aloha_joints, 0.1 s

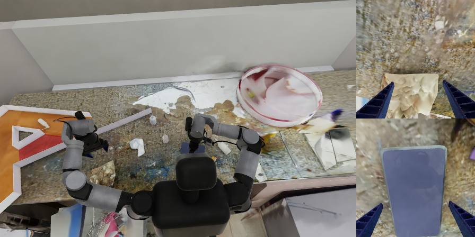R joints -96 -52 66 -101 -97 89 88, 364 -71 20, 0 0 -100, -96 27 0, 103. L joints 79 120 97 -74 108 101 69, 334 486 118, 0 0 -100, 35 -93 0, 81. Camera -183 46 1166, 57 -3 -82, -8 -100 -2
[1.371, 2.090, 1.688, -1.287, 1.886, 1.769, 1.200, 0.78, -1.673, -0.904, 1.155, -1.757, -1.685, 1.558, 1.539, 1.00]

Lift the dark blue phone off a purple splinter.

[1.371, 2.090, 1.688, -1.287, 1.886, 1.769, 1.200, 0.77, -1.665, -0.901, 1.161, -1.761, -1.677, 1.551, 1.541, 1.00]
